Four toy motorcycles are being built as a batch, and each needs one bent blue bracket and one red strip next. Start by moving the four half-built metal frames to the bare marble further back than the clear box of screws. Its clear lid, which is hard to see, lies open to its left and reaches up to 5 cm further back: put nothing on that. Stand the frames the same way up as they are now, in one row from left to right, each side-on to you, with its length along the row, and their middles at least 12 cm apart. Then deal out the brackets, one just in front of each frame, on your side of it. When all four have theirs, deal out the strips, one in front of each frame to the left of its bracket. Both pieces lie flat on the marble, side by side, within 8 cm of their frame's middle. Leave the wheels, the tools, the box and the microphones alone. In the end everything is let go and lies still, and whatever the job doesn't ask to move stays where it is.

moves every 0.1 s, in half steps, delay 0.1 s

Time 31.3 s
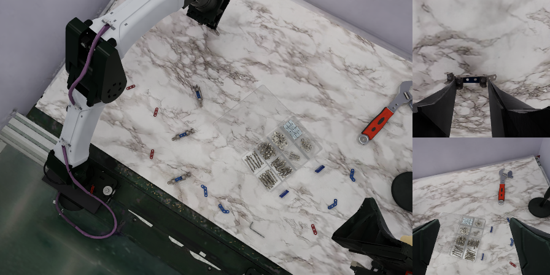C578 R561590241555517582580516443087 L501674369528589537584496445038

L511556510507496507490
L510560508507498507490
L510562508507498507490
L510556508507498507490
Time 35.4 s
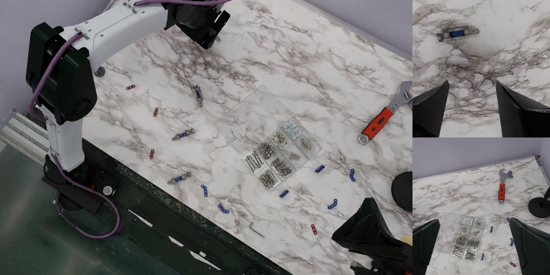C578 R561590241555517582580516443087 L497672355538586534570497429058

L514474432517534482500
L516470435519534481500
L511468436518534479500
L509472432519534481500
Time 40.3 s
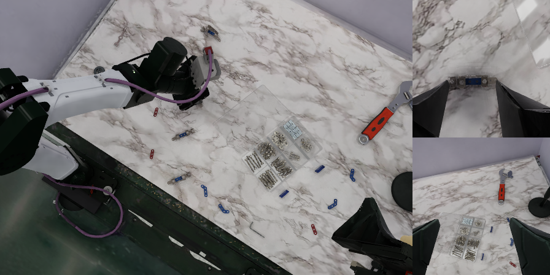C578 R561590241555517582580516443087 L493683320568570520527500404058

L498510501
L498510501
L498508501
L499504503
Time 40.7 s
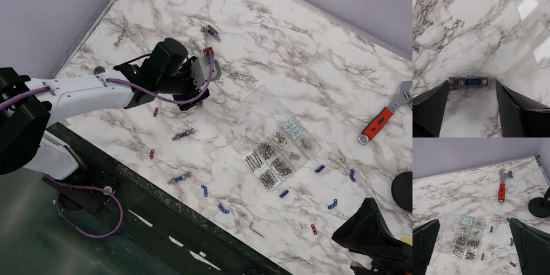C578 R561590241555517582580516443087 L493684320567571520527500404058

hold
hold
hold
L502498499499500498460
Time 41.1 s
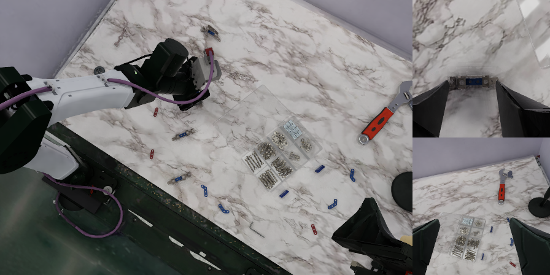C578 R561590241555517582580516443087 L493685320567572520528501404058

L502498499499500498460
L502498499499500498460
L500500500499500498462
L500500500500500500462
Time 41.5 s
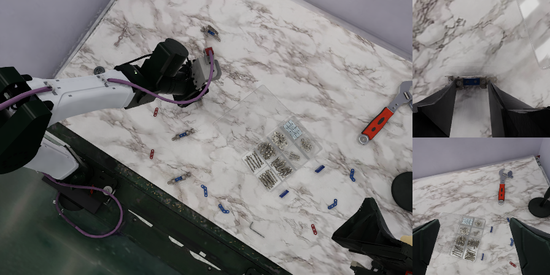C578 R561590241555517582580516443087 L493685320567571520529500404038

L500500500500500500462
L499490498
L499480498
L499470498
L499462498
L500460500
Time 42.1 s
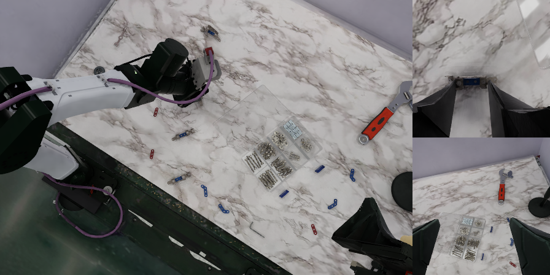C578 R561590241555517582580516443087 L493684320567572520529500404038

L503462501
L505464504
L505468504
L506468506
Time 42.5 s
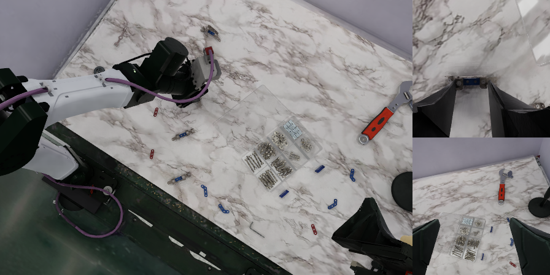C578 R561590241555517582580516443087 L492684319566573519529499404038

L509466506
L509470506
L505480504
L500496500
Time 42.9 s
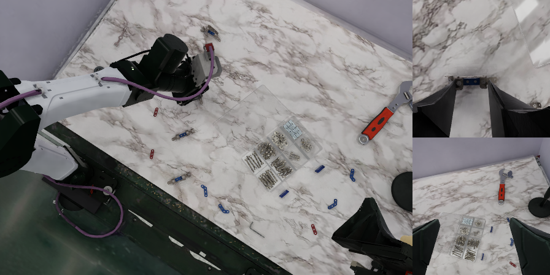C578 R561590241555517582580516443087 L494679320567571521529501404038

L498504497
L499506498
hold
hold
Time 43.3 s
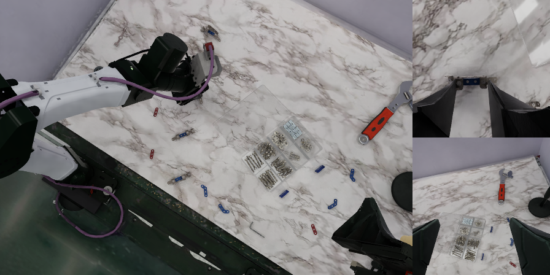C578 R561590241555517582580516443087 L493679320567571520529500404038

hold
L502488503498494501490
L505472504498486501490
L522456517498474501490
L537446528500462500490
L551454543500458500490
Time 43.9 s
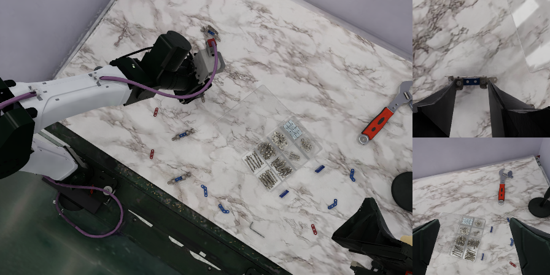C578 R561590241555517582580516443087 L496675321566572523534500406038

L557474552499458503490
L553508554495458508490
L551530553493458512490
L549532551492460510490
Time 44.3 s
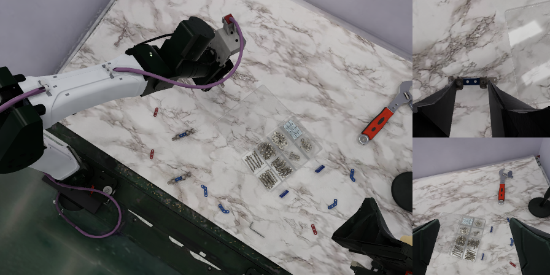C578 R561590241555517582580516443087 L508667328563569535549500413038

L553524554495460508490
L555520557497460507490
L555520557497460507490
L556522554497460507490
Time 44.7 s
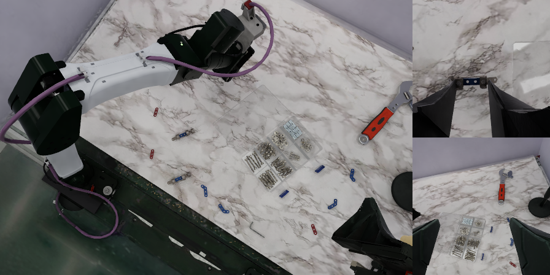C578 R561590241555517582580516443087 L519668336556571543562499422038

L551526553496460509490
L549532551496460509490
L544536550496460509490
L522538534498468511490
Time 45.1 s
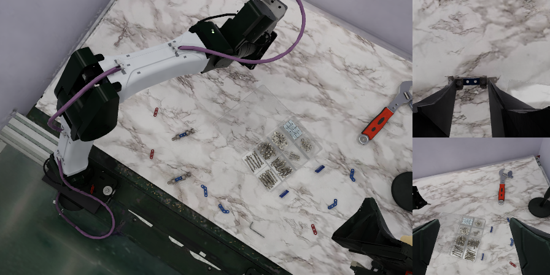C578 R561590241555517582580516443087 L531668344549570551574497433038

L507550526496472512490
L500556522496476512490
L506556525499480510490
L503552519499484510490
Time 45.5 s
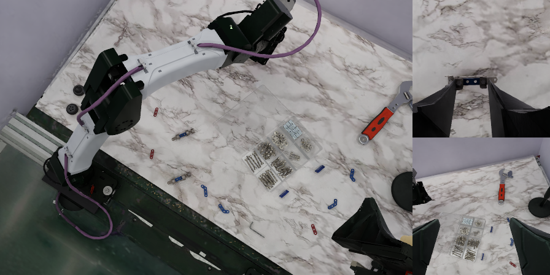C578 R561590241555517582580516443087 L536672348543572555581497441038

L496552512499488510490
L493544507501490509490
L491540508502492506490
L491538508502494506490
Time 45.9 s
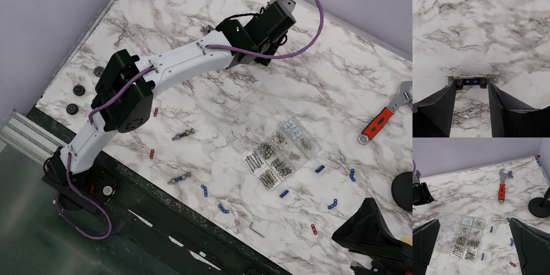C578 R561590241555517582580516443087 L537676349539573556583498445038

L491542508502494506490
L491548508502494506490
L491552508502494506490
L491550508503496505490
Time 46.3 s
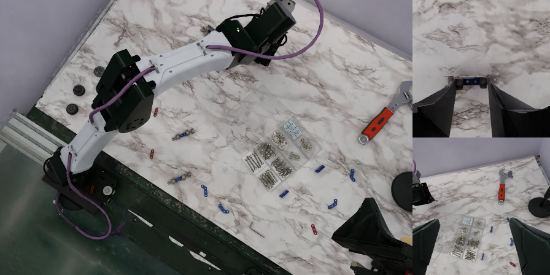C578 R561590241555517582580516443087 L538677349539573556584498445038

L491548508503496508490
L491542508503496508490
L491534508503496505490
L492530510503496505490
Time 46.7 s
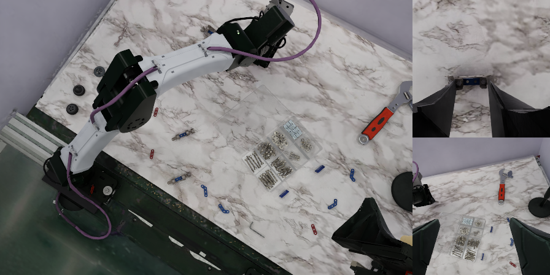C578 R561590241555517582580516443087 L537680349538574556584498445038

L492528510503496505490
L493526507503496505490
L492524505502498506490
L494516502
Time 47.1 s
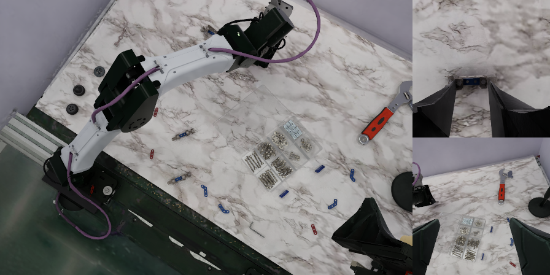C578 R561590241555517582580516443087 L537682350537573557584500446038

L496506500
hold
hold
L500494500
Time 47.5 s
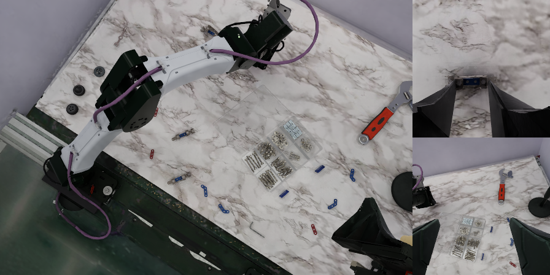C578 R561590241555517582580516443087 L536684350535574558585501447038

L502494499
L502494499
L502494499
L500494500
L500494500
L502494499
L502494499502500499520
L502494499502500499520
L500494500502500499519
L500494500
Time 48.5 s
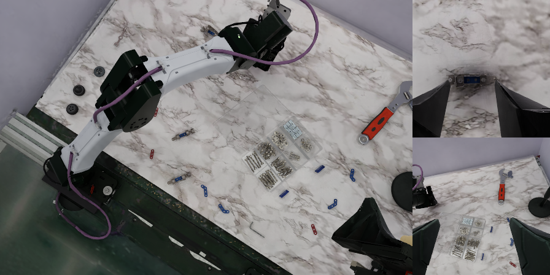C578 R561590241555517582580516443087 L536684350535574558585501447056

L500496500
L500496500
L501494502
R488512508497496499500 L500474500499500498500
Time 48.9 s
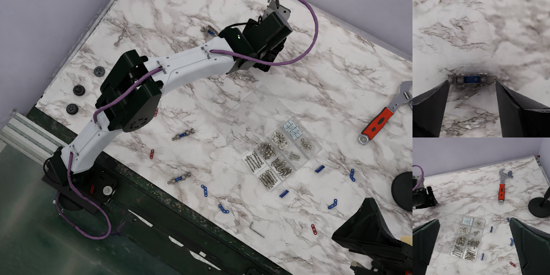C578 R561590241555517582580516443087 L536684350535574558585501447057

R476522515494492499500 L498454501
R458542527490486499500 L486430497496500500500
R449558535485484498500 L473406496494498502500
R443564541483484499495 L450400489492498503500
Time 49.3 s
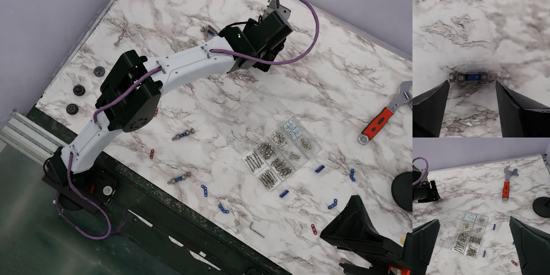C578 R557593243550519585584514448087 L535683349534575557585502447057

R443564544485484498495 L432406482491500501500
R444564543486486500495 L412432481489500502500
R444562543487486499500 L396464481486500504500
R443556541488486500500 L393490485485498507500
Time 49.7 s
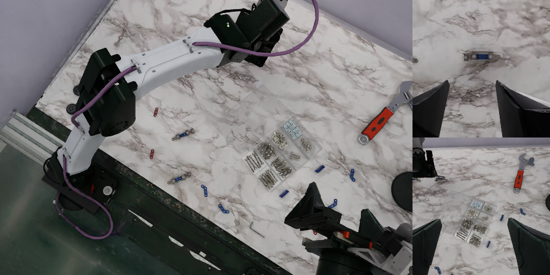C578 R547604250540528587590507457082 L527669346534576556585502447057

R441556542488484500500 L399500484486500504500
R441558542488484500500 L408494483488500500500
R439558542489482502500 L415484483491502496500
R434560542489480502494 L419476488492502495500
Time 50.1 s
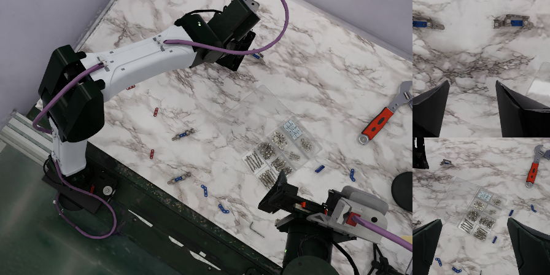C578 R537615257532537587594501465081 L508670342527581551585504448057

R430558542489478505494 L420476490492502495500
R428556544489476505494 L416482487491502496500
R428560544489476505500 L414488484490502499500
R427562542488476503500 L413490482490502499500
